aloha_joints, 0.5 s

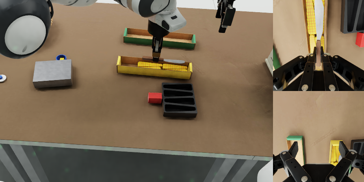R joints 24 6 -19 -111 3 114 99, 570 -312 175, -1 -1 -100, -100 6 1, 87. L joints -48 30 1 -89 0 118 52, 495 -94 74, -2 -1 -100, -100 9 2, 12. Camera -246 -17 721, 66 -1 -75, 3 -100 4
[-0.833, 0.528, 0.017, -1.548, -0.005, 2.066, 0.910, 0.14, 0.424, 0.100, -0.332, -1.933, 0.057, 1.992, 1.726, 1.00]

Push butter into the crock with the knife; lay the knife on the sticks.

[-0.841, 0.532, 0.020, -1.540, 0.014, 2.071, 0.874, 0.01, 0.424, 0.100, -0.332, -1.933, 0.057, 1.992, 1.726, 1.00]
